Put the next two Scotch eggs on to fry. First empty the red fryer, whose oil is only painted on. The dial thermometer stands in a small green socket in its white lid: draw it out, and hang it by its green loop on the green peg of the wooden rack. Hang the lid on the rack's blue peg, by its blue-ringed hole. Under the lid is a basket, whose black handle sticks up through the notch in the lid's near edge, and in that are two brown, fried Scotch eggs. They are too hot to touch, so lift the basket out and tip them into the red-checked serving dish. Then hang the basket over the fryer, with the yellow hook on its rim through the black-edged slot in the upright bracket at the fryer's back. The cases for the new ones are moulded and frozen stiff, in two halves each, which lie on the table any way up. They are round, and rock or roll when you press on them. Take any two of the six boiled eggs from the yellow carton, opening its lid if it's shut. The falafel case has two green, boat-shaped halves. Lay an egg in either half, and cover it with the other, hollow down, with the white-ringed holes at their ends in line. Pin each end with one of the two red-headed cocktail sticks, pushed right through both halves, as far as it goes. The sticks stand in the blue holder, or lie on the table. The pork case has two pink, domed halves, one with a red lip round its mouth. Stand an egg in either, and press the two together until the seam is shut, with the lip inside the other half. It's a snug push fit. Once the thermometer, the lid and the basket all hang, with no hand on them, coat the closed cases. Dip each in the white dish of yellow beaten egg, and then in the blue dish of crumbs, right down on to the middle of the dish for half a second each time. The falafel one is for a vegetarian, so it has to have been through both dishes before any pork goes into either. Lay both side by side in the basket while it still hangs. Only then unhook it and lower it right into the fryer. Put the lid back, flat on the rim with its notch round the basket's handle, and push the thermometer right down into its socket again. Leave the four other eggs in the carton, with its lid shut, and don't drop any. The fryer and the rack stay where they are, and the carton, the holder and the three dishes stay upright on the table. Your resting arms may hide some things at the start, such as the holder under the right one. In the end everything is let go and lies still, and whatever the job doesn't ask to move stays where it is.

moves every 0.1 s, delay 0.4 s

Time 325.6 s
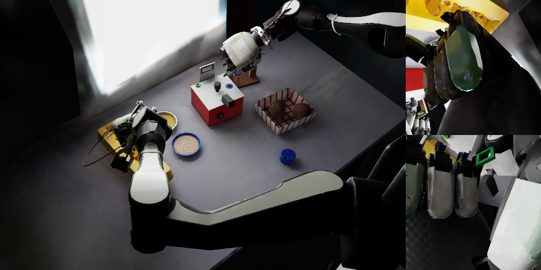C551 R523713488505600492591499541028 L462714407554583512437530572000

R502499502
R501499502
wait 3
R497483498 L501498514500503501514
R493468497500500501490 L502496528500506502512
R489446497500500504490 L503493548501509502529
R488433495499500504490 L506492561502511502527
R477435489500503505490 L506491567503511502540
R465441484501505506490 L506491568503512503533
R451466472500506508490 L506490567503511503540
R440487462499505509490 L507490566503511502534
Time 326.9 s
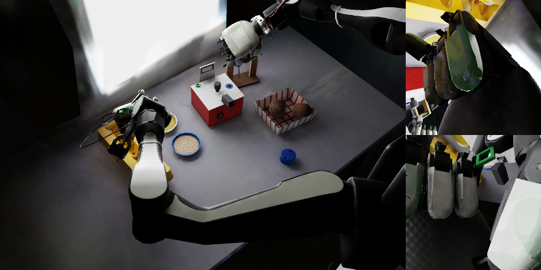C551 R522698488506599491592498539028 L460711419550586506444528578017

R448517462498503506490 L507491561502510501540
R460537467498501504490 L507492556502508501531
R480542481499502501490 L506493544502505501529
R494539492 L506495534502504500521
R499522498 L505497520501502500514
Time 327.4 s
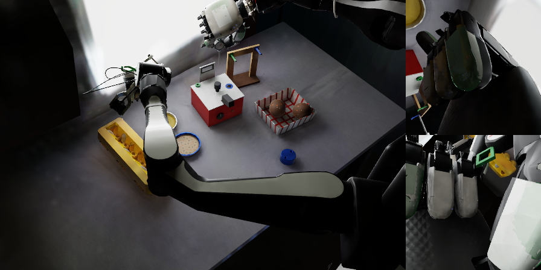C551 R502683477492599488596511527028 L460707447545589497460523589063

R500509501 L503499509500499499509
L502500503500500500507
L501500501500500500506
L500500501500500500505
hold
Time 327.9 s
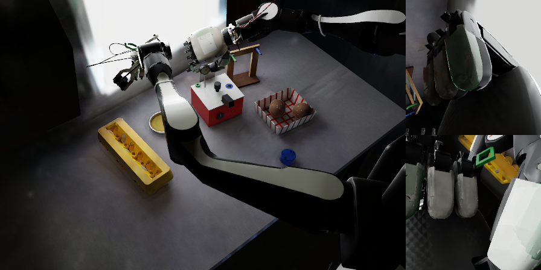C551 R497697472492599488596511526028 L462705461544590496466521592087

hold
hold
hold
hold
hold
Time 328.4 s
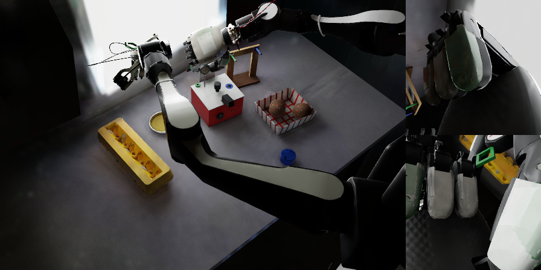C551 R496697472492599488596511526028 L462705460544590496465521591089

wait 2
R497501504
R493502509
R491503511
R490503511500501500490
R490504508
R491504507501500501490
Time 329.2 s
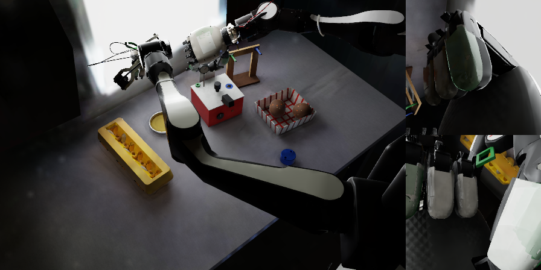C551 R495697474491599488596512526028 L462705461544590496465521591089

R495503503
R498502500
hold
hold
hold
